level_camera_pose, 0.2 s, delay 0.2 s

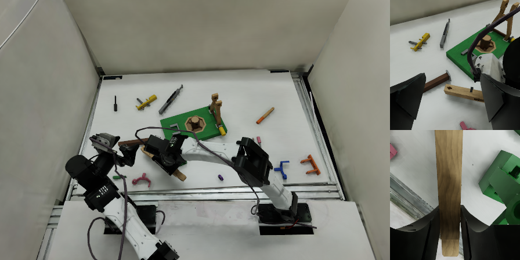R -125 890 362, -28 94 21, 63 2 77, 24. L -269 706 392, 39 6 92, 92 0 -39, 78. Camera 964, -2 85 53, 100 3 0
R469723341472594521563502577024 L433677348539506592592500461078

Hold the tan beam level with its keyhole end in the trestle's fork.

R472697341466594507573522565000
